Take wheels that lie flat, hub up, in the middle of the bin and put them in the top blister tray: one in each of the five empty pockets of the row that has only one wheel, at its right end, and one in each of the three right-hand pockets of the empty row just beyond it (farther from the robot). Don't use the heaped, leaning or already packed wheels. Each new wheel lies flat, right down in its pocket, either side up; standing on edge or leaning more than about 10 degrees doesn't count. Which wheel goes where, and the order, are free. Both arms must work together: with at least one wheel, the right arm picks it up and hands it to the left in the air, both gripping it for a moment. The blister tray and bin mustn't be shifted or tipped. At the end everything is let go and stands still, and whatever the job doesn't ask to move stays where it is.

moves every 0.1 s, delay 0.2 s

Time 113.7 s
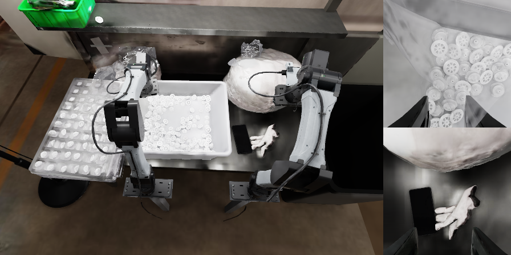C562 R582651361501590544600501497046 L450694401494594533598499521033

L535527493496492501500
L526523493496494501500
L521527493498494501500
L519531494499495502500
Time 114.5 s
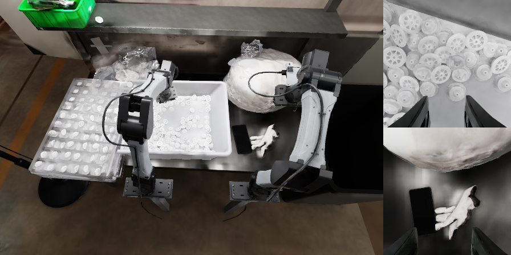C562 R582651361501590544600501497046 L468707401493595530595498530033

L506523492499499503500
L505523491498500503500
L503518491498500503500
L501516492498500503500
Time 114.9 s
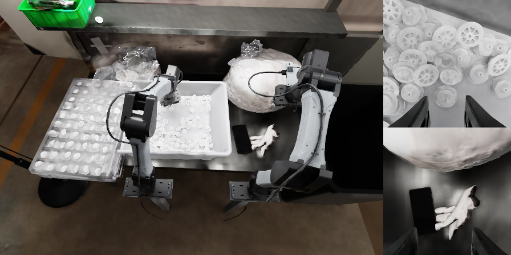C562 R582651361501590544600501497046 L472713401493595530595497532033

L500515493
L500516492
L499516491
L499516491
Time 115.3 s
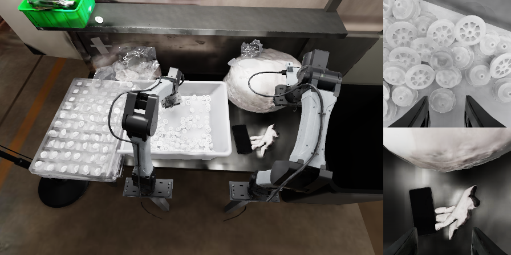C562 R582651361501590544600501497046 L473716401492595529595498532033

L499513491
L499510492
L500507492
L500507493
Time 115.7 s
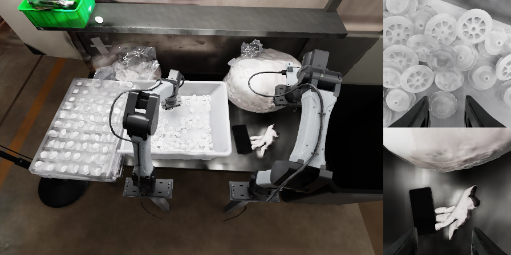C562 R582651361501590544600501497046 L473718401492595529595498533033

L500507493
L499506493
L499505494
L499502497
hold
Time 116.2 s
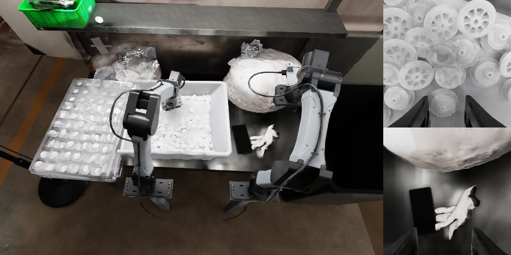C562 R582651361501590544600501497046 L473720400491596528595500532033

hold
hold
L500500500
L500501500
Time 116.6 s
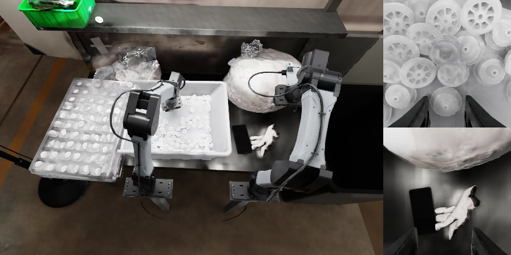C562 R582651361501590544600501497046 L472720399490596528595501532033

hold
hold
L500500500500500500495
L500500500500500500495
L501500500500500500492
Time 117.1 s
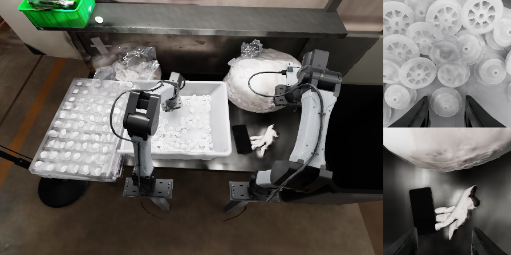C562 R582651361501590544600501496046 L472721399490596528595501532032

L501500500500500500492
L500500500500500500492
L500500500500500500492
L500500500500500500492
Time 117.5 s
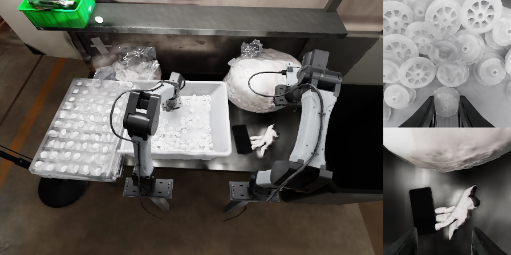C562 R582651361501590544600501496046 L473721399490596528595501532021

L500500500500500500495
L500500500500500500495
L500500500500500500506
hold
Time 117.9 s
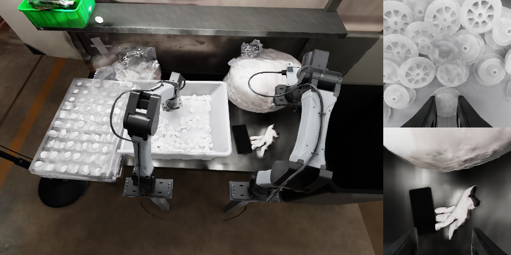C562 R582651361501590544600501496046 L473721399490596528595501532020

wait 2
L500493501502500499500
L500486503504500499500
L499471505509501498500
L497455508514501497500
L479444508512504497500
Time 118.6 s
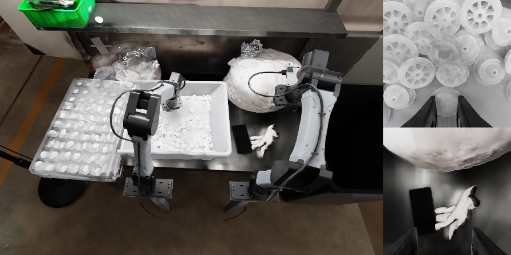C562 R582651361501590544600501496046 L473720399490595528595500532020

L460442506507507498500
L451454502502508500500
L454460505502509499500
L463460507504511498500
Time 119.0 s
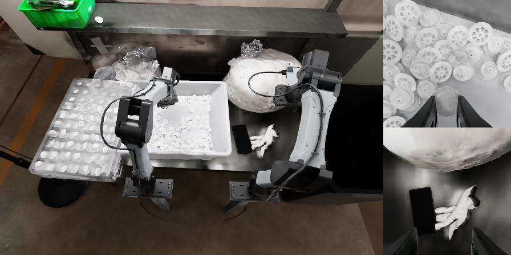C562 R582651361501590544600501496046 L465709399491593535595498530020

L478466507505510498500
L477465507505510498500
L472465505504510498500
L462462506504509498500
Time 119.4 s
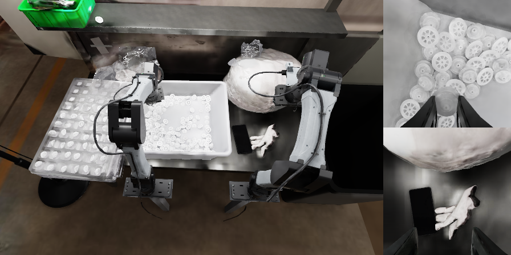C562 R582651361501590544600501496046 L453703398492594533597499525020

L472466507505508498500
L474468507506509498500
L471470505505510498500
L461469505504509498500
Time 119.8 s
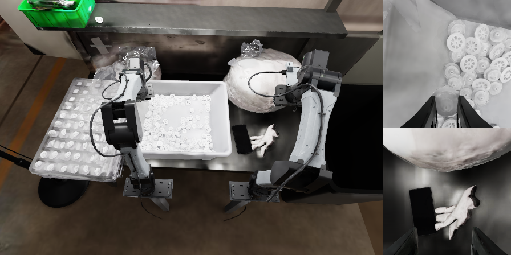C562 R582651361501590544600501496046 L442698398494595532598499519020

L471473506505508499500
L472479506504509499500
L469486504501510498500
L459485505501510498500
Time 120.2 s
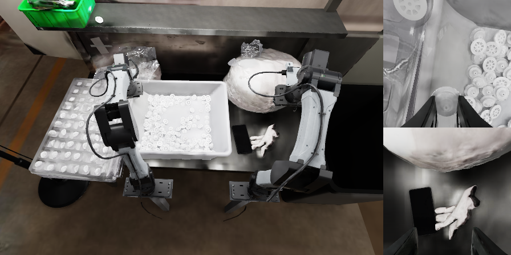C562 R582651361501590544600501496046 L431692397496594533599499514020

L470487506502508498500
L472489505503509499500
L468490505503510499500
L459491505502510499500
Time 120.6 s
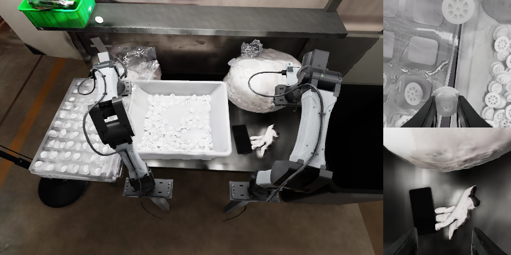C562 R582651361501590544600501496046 L420691397498595531600500509020

L469492504502508498500
L470493505503509498500
L468492505503509498500
L458492505503509499500
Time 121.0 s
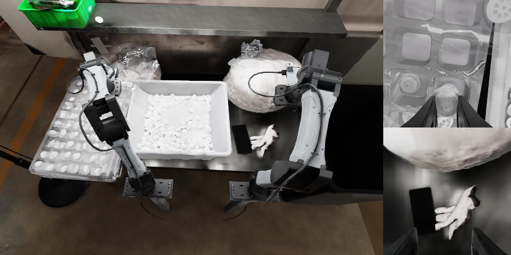C562 R582651361501590544600501496046 L409691397499596529600500503020

L468493503503507499500
L471496504503508499500
L473497504503508499500
L470499504503507499500
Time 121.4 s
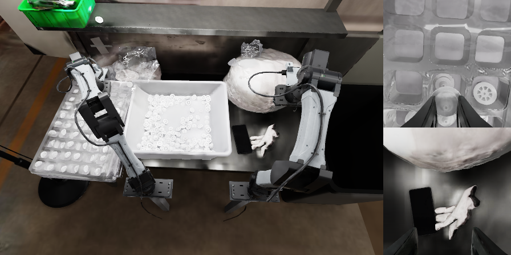C562 R582651361501590544600501496046 L398691396501596528600500498020

L477498502503505498500
L485501502504504498500
L490502504504504498500
L491504504504503498500
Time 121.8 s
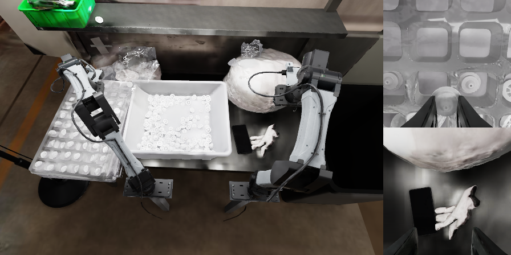C562 R582651361501590544600501496046 L390693396502596526600500493020

L491507503504502498500
L492504502504501498500
L495505499503501497500
L496507499502500496500
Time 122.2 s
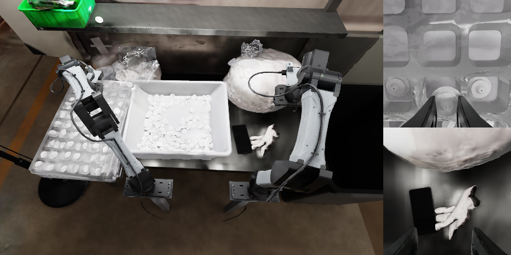C562 R582651361501590544600501496046 L388695397501596528600501491020

L496508500502500496500
L496509500502500496500
L497509500502500496500
L498507499501501496500
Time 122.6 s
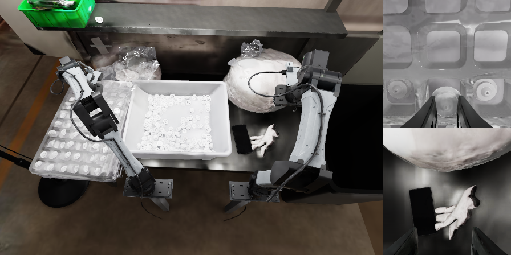C562 R582651361501590544600501496046 L387697398501596529600502491020

L498504499502501496500
L498502499502500496500
L498501499502500496500
L498501499502500497500
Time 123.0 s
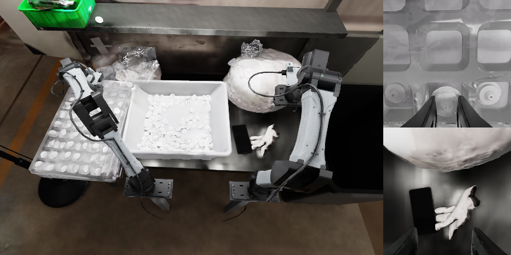C562 R582651361501590544600501496046 L387698398501596528600501491020

L499501499502500497500
hold
hold
hold
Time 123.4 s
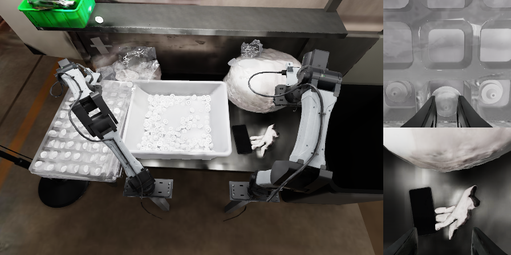C562 R582651361501590544600501496046 L386698397503595530600499491020

hold
hold
hold
hold
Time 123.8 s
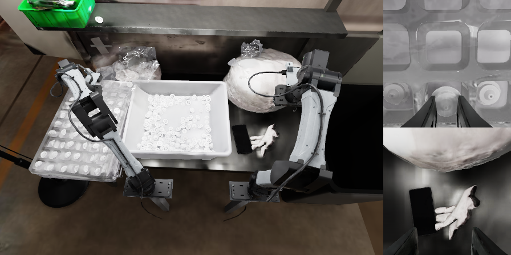C562 R582651361501590544600501496046 L387699398505595530600498491020

hold
L499500500500500501514
L499500500500500501505
hold
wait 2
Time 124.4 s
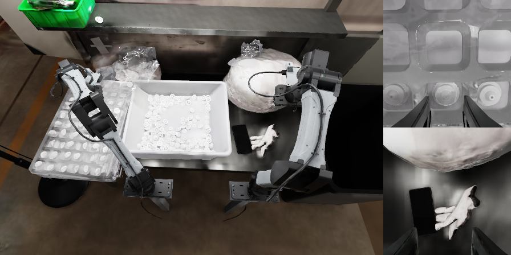C562 R582651361501590544600501496046 L387699398505595530600498491027

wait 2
L499492499501500501500
L499484499502500502500
L499473499505500504500
L499461499507500505500
L511458494506499506500
L522459490504499506500
L534469485501498504500
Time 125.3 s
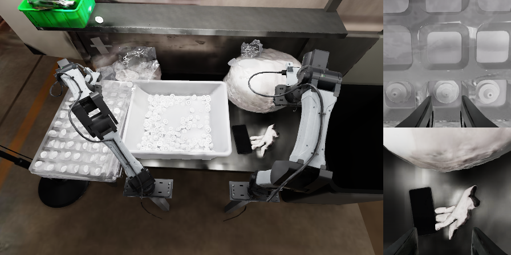C562 R582651361501590544600501496046 L387696397503595532600500490026

L542480487499498503500
L546487487497498501500
L545489487496497501500
L543489485497496502500
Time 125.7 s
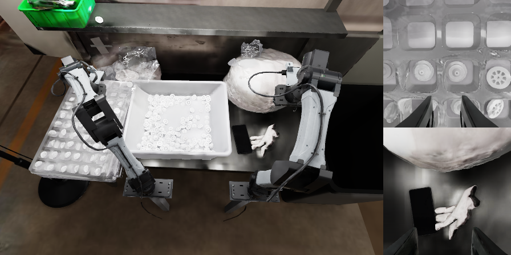C562 R582651361501590544600501496046 L396690392501595531600502490026

L544489484496496502500
L530488489498496502500
L529490489498496501500
L533493485496495501500
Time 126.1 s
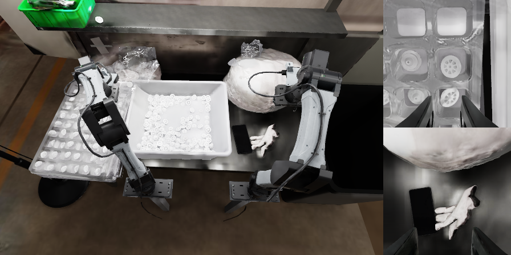C562 R582651361501590544600501496046 L410689388501597526600502491026

L542494482495496501500
L532491488498497501500
L530492487498496501500
L533495484497495501500
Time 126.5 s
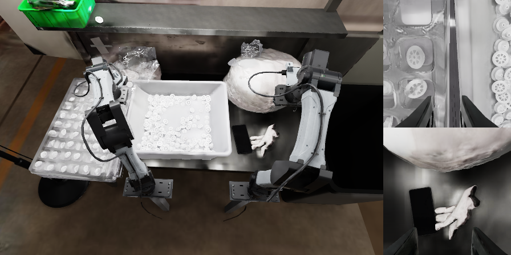C562 R582651361501590544600501496046 L421690384501598520600501492026

L542497481495496501500
L544496481495496501508
L542497482496495502508
L541499481496494502500
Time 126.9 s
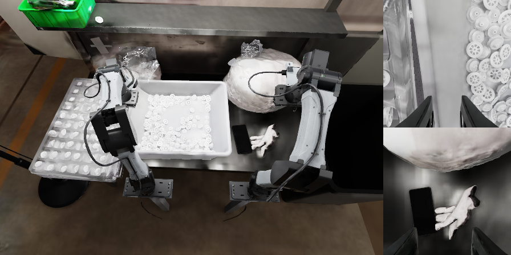C562 R582651361501590544600501496046 L432691380501599515600500493027

L528497485497494502500
L527498486497494501500
L530500484497494501500
L539502481496496501500
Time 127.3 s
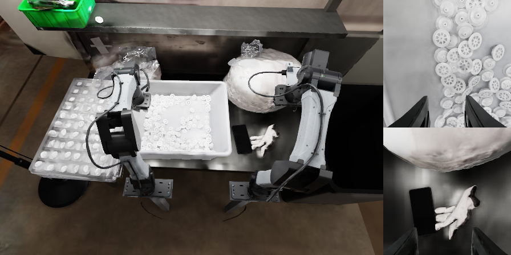C562 R582651361501590544600501496046 L444692376501600509600500494033

L528499486498496501500
L527499486498495501500
L530500484497495502500
L539503481496496501500
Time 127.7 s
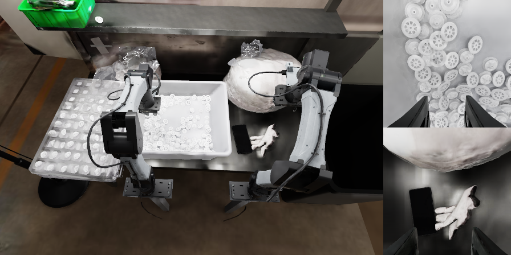C562 R582651361501590544600501496046 L455695372501600504600499496033

L527500486498495501500
L525502485497494501500
L530504484497495501500
L539508480496496501500
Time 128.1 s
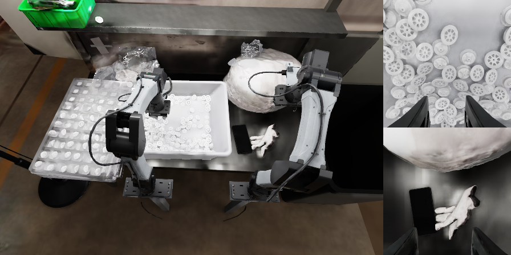C562 R582651361501590544600501496046 L465697368501600500600499497033

L528506485497496501500
L526510485495495501500
L529515485494494500500
L534519483493495500500
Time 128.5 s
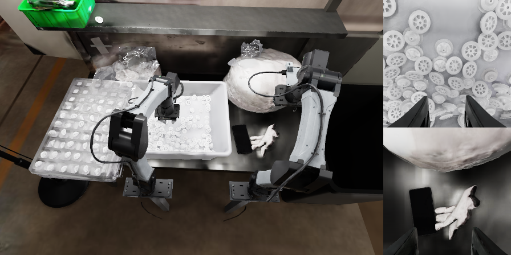C562 R582651361501590544600501496046 L474699364500600497600500497033

L528515486495496500500
L522515490497496500500
L517516492498497500500
L515517491498497500500
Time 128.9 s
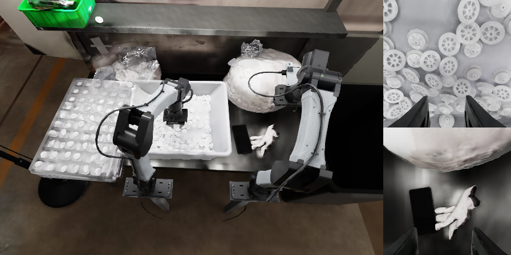C562 R582651361501590544600501496046 L483704361500600492600500500033

L513515491498498500500
L512512492
L511510493
L510509493
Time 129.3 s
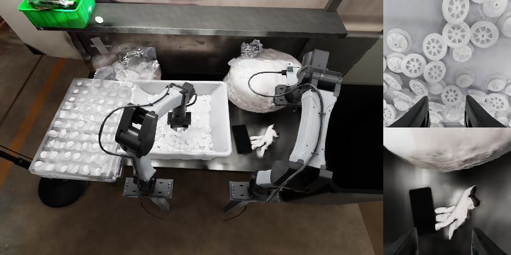C562 R582651361501590544600501496046 L487709359500600492600500502033

L510508493
L509508494
L509508494
L507506494
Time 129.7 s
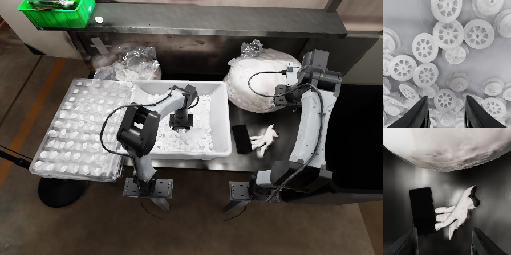C562 R582651361501590544600501496046 L489711359500600492600500502033

L506504494
L505502495
L505502496
L505502496
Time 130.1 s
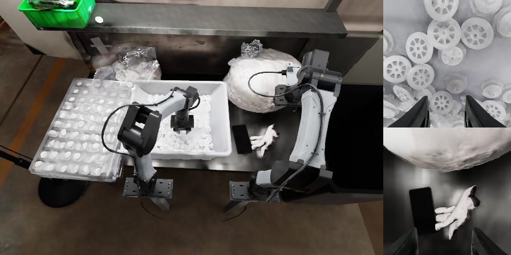C562 R582651361501590544600501496046 L489713358500600492600500502033

L505502496
L504501497
L502501498
hold
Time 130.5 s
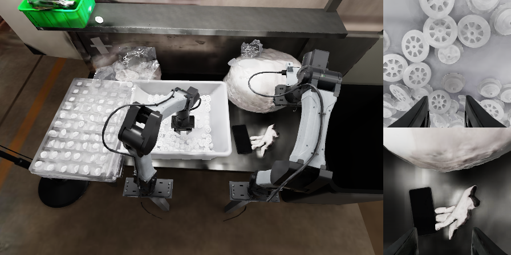C562 R582651361501590544600501496046 L490713358500600491600500502033

hold
hold
L502506499
L504510498
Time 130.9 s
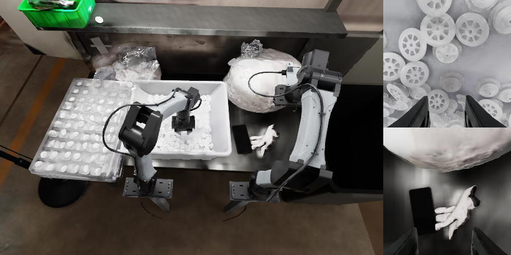C562 R582651361501590544600501496046 L491713357500600491600500503033

L503510497
L502509497
L501508499
L501509499
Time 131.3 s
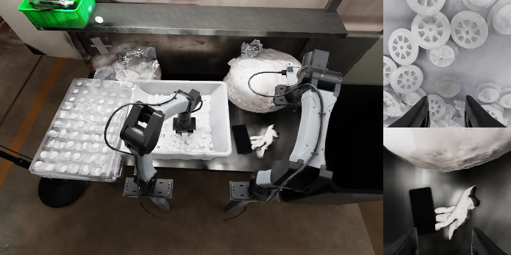C562 R582651361501590544600501496046 L492716357500600491600500502033

L500507499
L500507499
L500507500
L500507500
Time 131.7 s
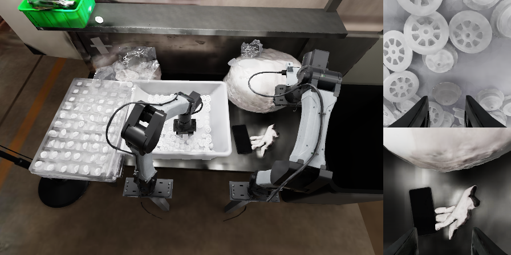C562 R582651361501590544600501496046 L492719356500600491600500503033

L500505500
L500502500
hold
hold
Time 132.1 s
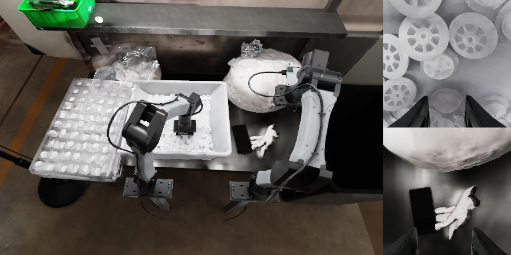C562 R582651361501590544600501496046 L492721356500600491600500503033

hold
L500501500
L500502500
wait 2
L500500500500500500495
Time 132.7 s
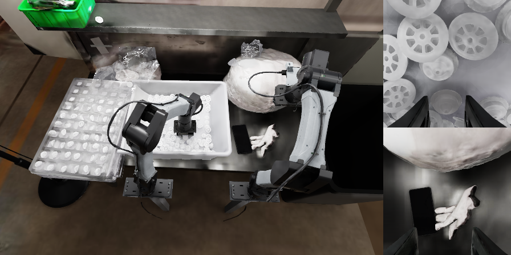C562 R582651361501590544600501496046 L492721356500600491600500503033

L500500500500500500495
L500500500500500500492
L500500500500500500492
L500500500500500500492
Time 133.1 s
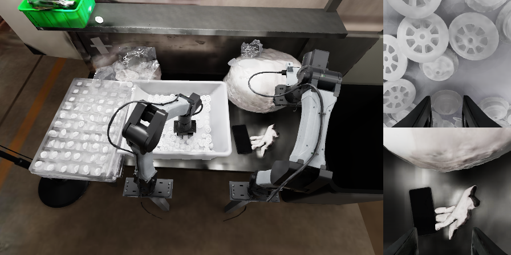C562 R582651361501590544600501496046 L492721356500600491600500503027

L500500500500500500492
L500500500500500500492
L500500500500500500495
L500500500500500500495
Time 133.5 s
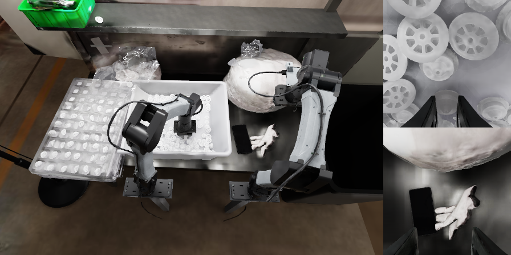C562 R582651361501590544600501496046 L492721356500600491600500503020

L500500500500500500506
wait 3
L501495501502500499500
L502489503504500498500
L504475506509500494500
L506462510514500491500
L493455519515501491500
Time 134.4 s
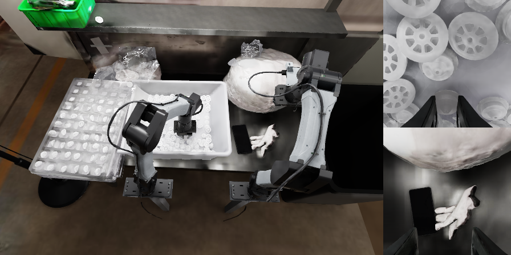C562 R582651361501590544600501496046 L492721356500600491600500503020

L479457525513501493500
L467467528508502497500
L463471530507503499500
L466471532507505499500
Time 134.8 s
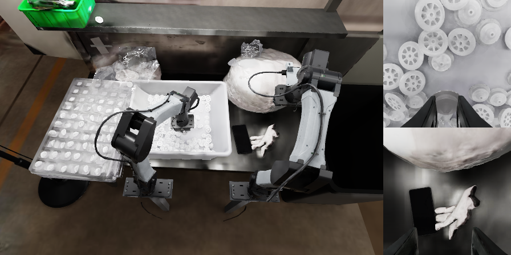C562 R582651361501590544600501496046 L490711361507600503600493503020

L465471531507505499500
L464472531507505499500
L463474530506506500500
L475480522505506500500
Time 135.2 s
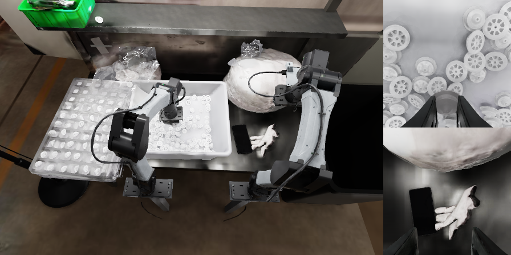C562 R582651361501590544600501496046 L478706368507600506600493503020

L475482522505506500500
L470482523504505501500
L463479528504504501500
L461478529505504501500
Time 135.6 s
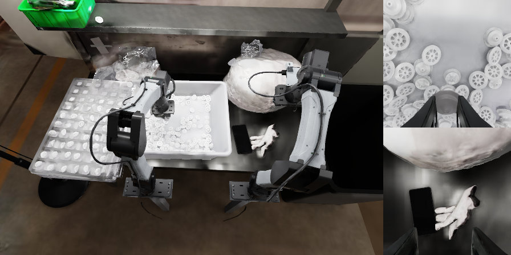C562 R582651361501590544600501496046 L469701374507599508600493500020

L461479528505505501500
L461479527504505501500
L461480527504505501500
L460481527505505501500
